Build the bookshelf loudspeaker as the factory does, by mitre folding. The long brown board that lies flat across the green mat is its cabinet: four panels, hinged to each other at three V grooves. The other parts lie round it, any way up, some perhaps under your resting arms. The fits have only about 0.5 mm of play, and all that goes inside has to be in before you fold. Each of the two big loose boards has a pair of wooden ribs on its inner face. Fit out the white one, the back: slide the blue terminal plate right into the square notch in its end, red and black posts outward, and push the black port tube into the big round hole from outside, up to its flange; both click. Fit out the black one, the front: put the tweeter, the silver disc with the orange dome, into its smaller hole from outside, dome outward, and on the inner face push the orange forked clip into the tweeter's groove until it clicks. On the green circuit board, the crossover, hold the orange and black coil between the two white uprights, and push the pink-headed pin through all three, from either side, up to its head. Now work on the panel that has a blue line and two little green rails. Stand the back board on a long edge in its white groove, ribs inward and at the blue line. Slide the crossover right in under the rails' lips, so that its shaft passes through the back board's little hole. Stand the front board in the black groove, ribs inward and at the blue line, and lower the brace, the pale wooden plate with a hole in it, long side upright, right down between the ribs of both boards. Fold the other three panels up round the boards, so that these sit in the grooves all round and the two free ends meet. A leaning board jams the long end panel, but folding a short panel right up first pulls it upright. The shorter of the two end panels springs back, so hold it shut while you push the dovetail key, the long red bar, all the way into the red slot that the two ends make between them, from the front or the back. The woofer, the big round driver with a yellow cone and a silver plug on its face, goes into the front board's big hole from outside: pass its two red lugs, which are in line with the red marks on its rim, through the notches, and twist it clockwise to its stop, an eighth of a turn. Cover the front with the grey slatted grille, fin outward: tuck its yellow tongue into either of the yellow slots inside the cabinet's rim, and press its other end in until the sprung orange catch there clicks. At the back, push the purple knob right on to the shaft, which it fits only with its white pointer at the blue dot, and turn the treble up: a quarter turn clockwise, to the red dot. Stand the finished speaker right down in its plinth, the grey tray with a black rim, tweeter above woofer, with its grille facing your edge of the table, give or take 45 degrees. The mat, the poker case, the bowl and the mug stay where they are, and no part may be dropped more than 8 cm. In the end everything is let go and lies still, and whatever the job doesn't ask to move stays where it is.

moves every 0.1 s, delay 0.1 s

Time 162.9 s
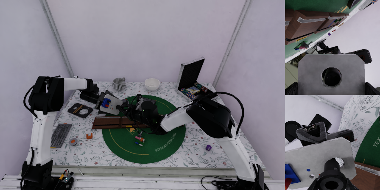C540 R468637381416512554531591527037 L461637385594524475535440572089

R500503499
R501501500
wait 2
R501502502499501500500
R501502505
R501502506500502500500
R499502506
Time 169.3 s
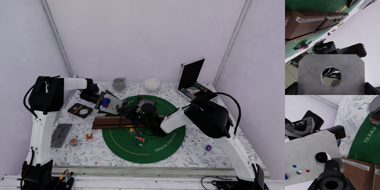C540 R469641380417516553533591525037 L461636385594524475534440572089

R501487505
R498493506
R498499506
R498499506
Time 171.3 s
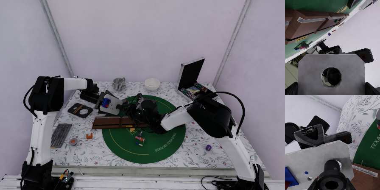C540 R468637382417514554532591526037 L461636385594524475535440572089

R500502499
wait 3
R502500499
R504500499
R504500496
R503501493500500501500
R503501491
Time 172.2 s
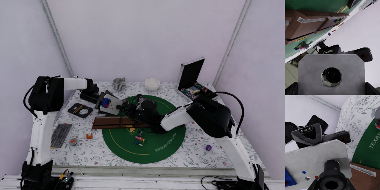C540 R469638382417515554533591526037 L461636385594524475535440572089

R500498495
R497495498
R496493499501499503500
R496493498501499503500
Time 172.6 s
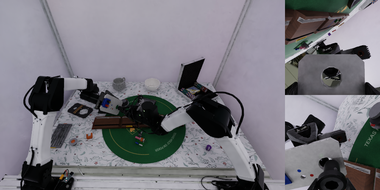C540 R470640382418516555534591525037 L461636385594524475535440572089

R496493498501499503500
R496492498501499503500
R496492498501499503500
R496492498501499503500
R496492498501499503500
R496493498501499503500
R496494498
R497496498
R498498498
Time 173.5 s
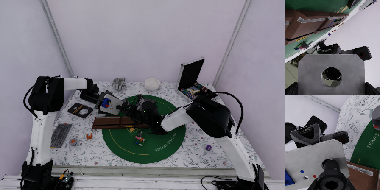C540 R469638382418513555532591526037 L461636385594524475535440572089

R498500498
R499501498
hold
hold
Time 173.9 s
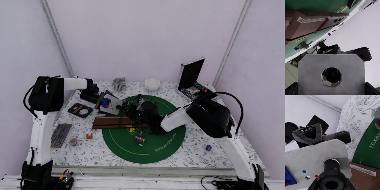C540 R469638382417513555532591526037 L461636385594524475535440572089

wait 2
R501500500
R502500500
R503500497500499500500
R503500494
R501501496
R499502498
R499503499
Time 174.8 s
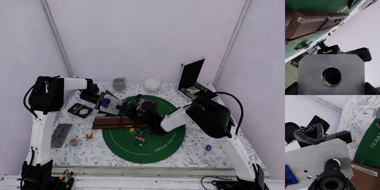C540 R468637382417512555531591526037 L461636385594524475535440572089

R499503499
R499503499
R499502499
hold
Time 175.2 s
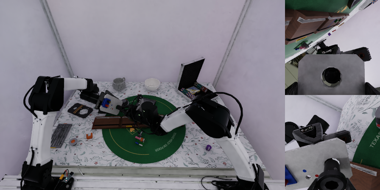C540 R468638381417513555531591526037 L461636385594524475535440572089

hold
R499501500
R498501502
R497501502
R496502503
R496503503
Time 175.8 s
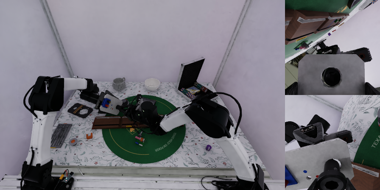C540 R467638382417512554531591527037 L461636385594524475535440572089

R496502503
R495502503
R494501504
R494501504
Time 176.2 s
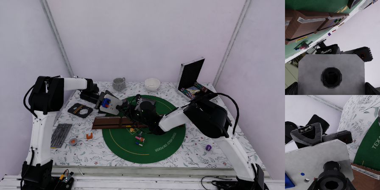C540 R466638383417512554531591527037 L461636385594524475535440572089

R494502504
R494502504
R495501504
R494502504
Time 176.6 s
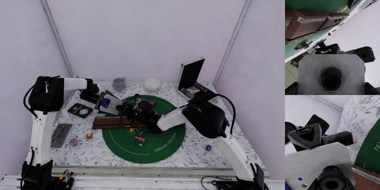C540 R464638384417512554531591527037 L461636385594524475535440572089

R494502505
R494501505
R496501504
R498501503
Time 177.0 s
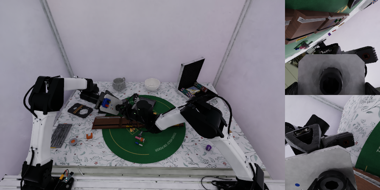C540 R462639385417512554530591527037 L461636385594525475535441572089

R499501502
R499501502
hold
hold
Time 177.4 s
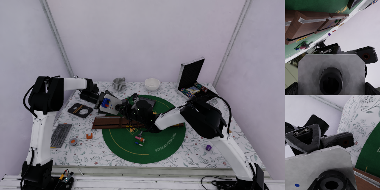C540 R462639385417512554531591527037 L460637385594525475535441572089

R500500500500500500500
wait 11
R500499501 L503499498499501499490
R500499501500502501500 L506498496
R499498502 L508497494498502499490
R499497502500503502500 L511496492498503498490
R499497501500503502500 L511496492498503498490
R499497501 L510496493498502498490
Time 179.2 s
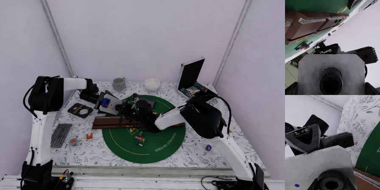C540 R462639385417513554531591526037 L460637385594525475535441573089

R499497501 L510496493498502498490
R499497501 L510496493498502498490
R499498501 L508497495
R500498501 L506498496499501499490
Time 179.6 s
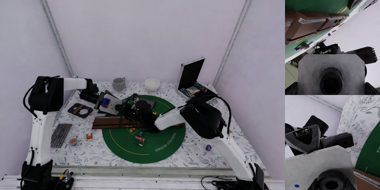C540 R462639385417512555531591526037 L460637385594525475535440572089

R500498501 L505498497
R500499501500501501500 L503499498
L501499500500500500490
L500499501
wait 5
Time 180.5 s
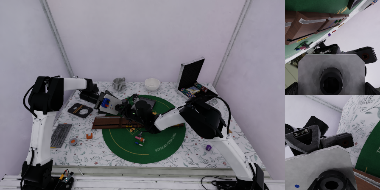C540 R462639385418512555531592526037 L460637385594525475535440572089

R501499501500500500514
R501499501500500500512
R501499501500500500509
R502502502
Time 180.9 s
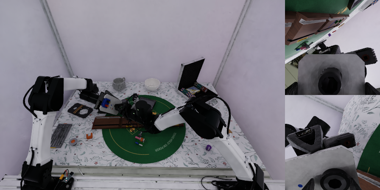C540 R461638385417511555529592526049 L460637385594525475535440572089

R502502502
R501503501
R501503501
R501503501
R501503501
R501503501
R501503501
R501503501
R501503500
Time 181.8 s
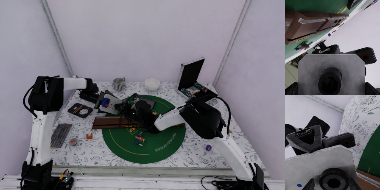C540 R461638385418511556529592526049 L460636385594525475535440572089

R500503500
R500502500
hold
hold
hold
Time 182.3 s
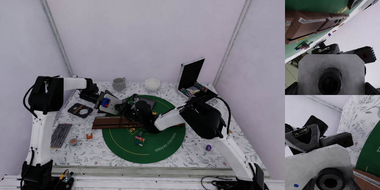C540 R461639385418512556531592525049 L460636385594525475535441573089

hold
R500498500
R508497495 L502501501503503506490
R516497490 L504502501507505513490
R525496483 L505504502511507519490
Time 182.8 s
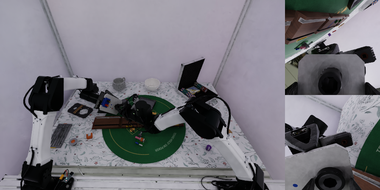C540 R462640385418513555531592525049 L460636386593526475536440572089

R531492479 L504508501513507524490
R537487476 L499507504516504526490
R540482476503500503500 L495505508518502526490
R533476481505500505500 L491501511519500522490
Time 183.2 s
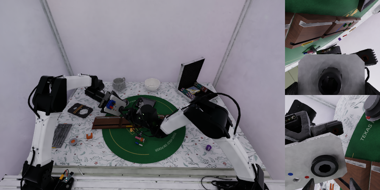C540 R472645377418520554536591521049 L466639383584544468553444564089

R531467481504501505500 L491498514520498520490
R532463480503501505500 L492499515520497519490
R539465475500502503500 L493501515521497520490
R536459477495504499500 L494503514522495521490
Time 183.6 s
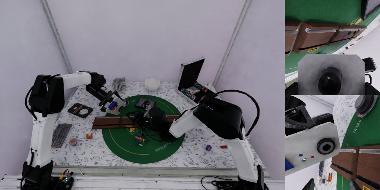C540 R482640371419520554537591521049 L466638384576559473562446557089

R532459480490507494500 L494504515525493523490
R528461485485509489500 L494503518527490523490
R528471485482511484500 L494501522530488522490
R526483484479511480500 L494499527532485520490
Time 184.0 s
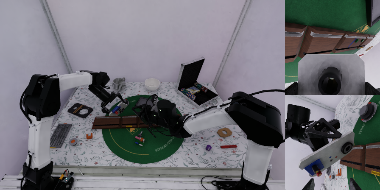C540 R490623367423527557540591512049 L468640382565574483570450550089

R524488483479512478500 L493498530533483518490
R516494492480512477500 L493497534534480516490
R508499500481512476500 L494494537535478513490
R495512512486509481500 L493491537530481509490
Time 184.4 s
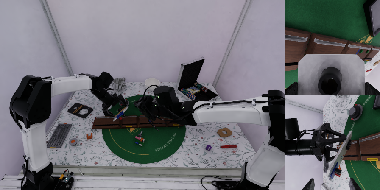C540 R491614366432545557552585495049 L469643381555584500574451547089

R488531519490507485500 L492486537525485505490
R490547516492504487500 L491483537521488503490
R491547516494503490500 L489484533518490502490
R490528517497503495500 L488485528515491502490
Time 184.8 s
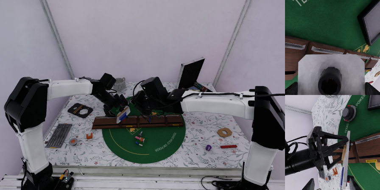C540 R486621371442560554564576484049 L470644383550586514573450546089

R489510515 L489485526514492502490
R490506515 L490486524513493501490
R493509513 L492488522511494501490
R494511513 L494494517508496501490
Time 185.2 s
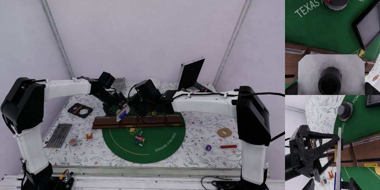C540 R482624373442561554564575484049 L468641387549584523572447545089

R496510511 L496498512505497501490
R497507511 L499501506
R496504511 L501502501
R495503512502502501500 L501502499
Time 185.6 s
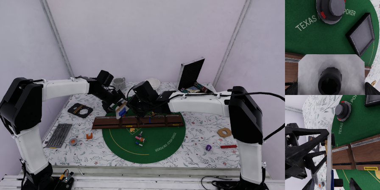C540 R480627375443562554565574483049 L467640390547583529571445544089

R494505512 L501502498
R495506512 L501502498
R496505510 L501502498
R498502509 L501501498
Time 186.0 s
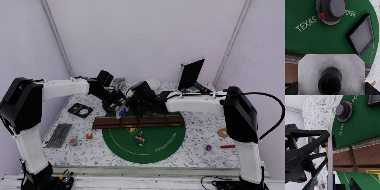C540 R479629376444562554565574483049 L467640390547583529571445544089

R499499508502502502500 L501501498
R500498508502502502500 L501501498
R500498508502502502500 L501501498
R500498508502502502500 L501501498
R500499507 L501502498
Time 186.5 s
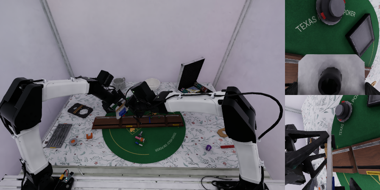C540 R479629377443562554565574483049 L467640390547583529571445544089

R500500505 L501501498
R500500503 L501501498
L501501498
L501501498
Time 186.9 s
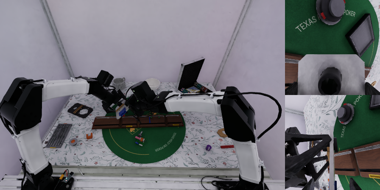C540 R478628378443561555564575483049 L467640390547583529571445544089

L501501498
hold
hold
hold
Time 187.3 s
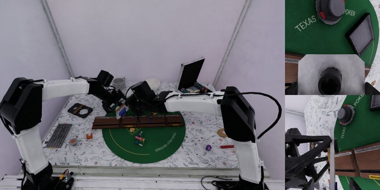C540 R478628379443560556563575483049 L467640390547584528571445544089

R500502499
R500502499
R500502499
R500502499
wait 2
R498503502500499499474
R495505504500499499474
R494506505500499499483
R493503506
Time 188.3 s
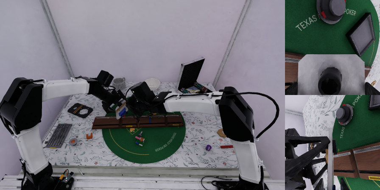C540 R478631379444561556564575482023 L467640390547584528571445544089

R494500506
R494499506
R494500506
R496500505
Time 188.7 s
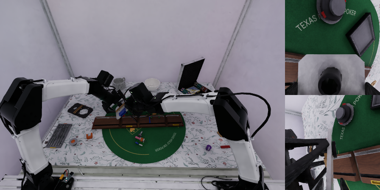C540 R476632381444561556564575482023 L467640390547584528571445544089

R497498503
R498496502
R499494501
R498494501
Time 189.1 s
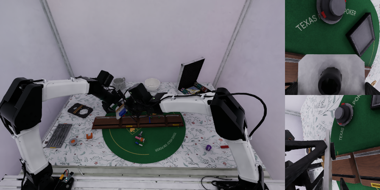C540 R476633381444562556564574482023 L467640390547584528571445544089

R499494501
R499494501
R499497500
hold
R499499498
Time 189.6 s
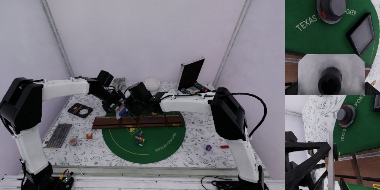C540 R475632382444561556564575483023 L467640390547584528571445544089

R500500498
R500500498
hold
hold
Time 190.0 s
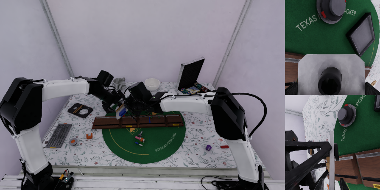C540 R475632382444561556564575484023 L467640390547584528571445544089

R500500499500500499478
R501500499500500499478
R500499499500500499489
R500499500500501500495
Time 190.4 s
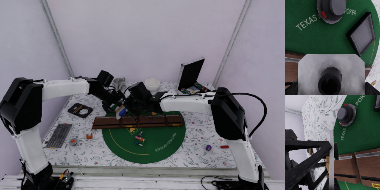C540 R475632382444561555565574484006 L467640390547584528571445545089

R500499500500501500495
R500499500500501501495
hold
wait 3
L500500501500500500514
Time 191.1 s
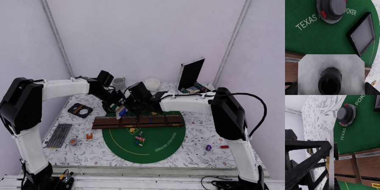C540 R475632382444561555565574484006 L467640390547584528571445545089

L500500501500500500506
L500500501500500500506
hold
hold
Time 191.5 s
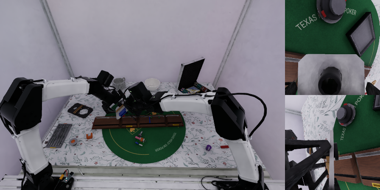C540 R475632382444562555565574483006 L467640390547584528571445545094

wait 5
R505499501502493496495 L495493498
R510498502504487492495 L490485496
R515496502506481489495 L486478493
R519494502507477487495 L483471492
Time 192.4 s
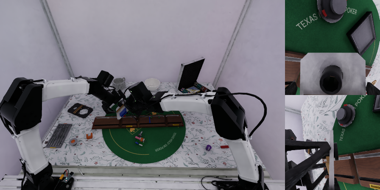C540 R476633382443562554568572488006 L467640389547584527571446545094

R522492502508476486495 L484471493
R523487500509474487495 L488474496
R519483496510472489495 L493482498
R517482492510470490495 L494488498
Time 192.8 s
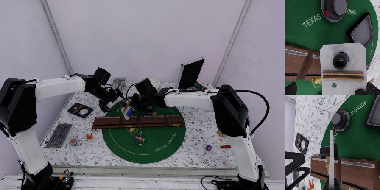C540 R484634386443567548578562507006 L464636388547584527570446546094

R516483491510469491495 L495488499
R517484492509469492495 L495488499
R518486492509469492495 L497489500
R518486491510469493495 L499493501
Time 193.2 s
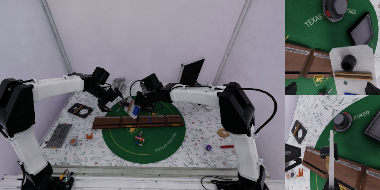C540 R488632387439568541579554528006 L463634387547584527571446546094

R518484490511468495495 L501498501
R517481490511468497495 L501502501
R517480489512468498495 L500503500
R517482489512468499495 L500503500
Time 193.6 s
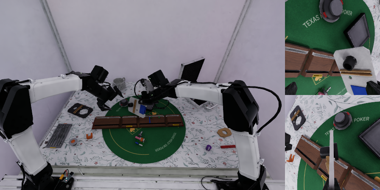C540 R495631389435569531572544553006 L463632387547583528571445544094

R517483489512468500495 L500503500
R516483488512467501495 L500503500
R517483487512468503495 L500503500
R516481487513468504495 L500503500
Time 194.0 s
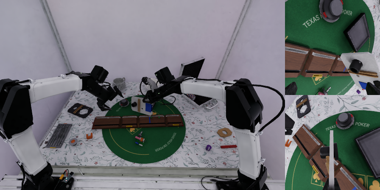C540 R501631390431568523558535573006 L463632387547583528571445544094

R516480487514468506495 L500503500
R516479486514468507495 L500503500
R515479486514469508495 L500503500
R515479485515470509495 L500503500
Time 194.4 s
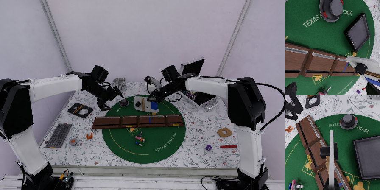C540 R507630392425564516539524589006 L463632387547583528571445544094

R515478485515470511495 L500503500
R515478485516471512495 L500503500
R516483485515472513495 L500503500
R516488485516473514495 L500502500
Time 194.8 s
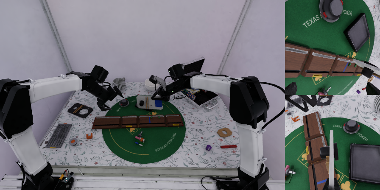C540 R512627393420559510521512597006 L463632387547583528571445544094

R510499483511477512495 L500503500
R505508483507481510495 L500502500
R498512484504486509495 L500502500
R495516486501489508495 L500502500
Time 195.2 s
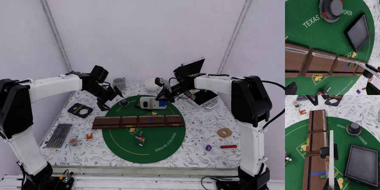C540 R517630392416554505505500600006 L463632387547583528571445544094

R495512488499491507495 L500502500
R495512490498493507495
R494512490497493507495
R495515489496493506495
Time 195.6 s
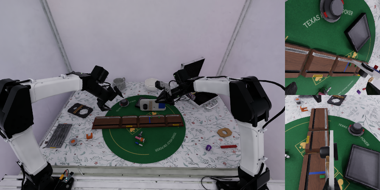C540 R517634392415553505503496600006 L463633387547584528571445545094

R495512489495494506495
R495511489495494505495
R495511488495494505495
R495511488495494505495
